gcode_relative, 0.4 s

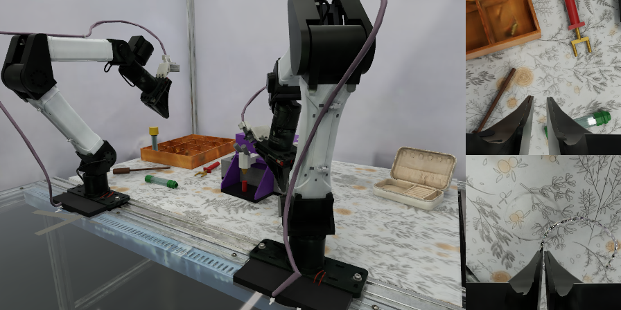R 176 -177 86, 12 24 -96, 94 -34 3, 3. L 265 288 219, 73 -20 -65, -26 -97 0, 13. Camera -482 -471 350, 81 53 -26, 55 -84 -1

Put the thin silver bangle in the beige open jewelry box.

T1 G91 G1 X26.0 Y-37.0 Z1.2 A0.2 B0.2 C-2.5 S0.0
T2 G91 G1 X0.0 Y0.0 Z0.0 A0.0 B0.0 C0.0 S14.2
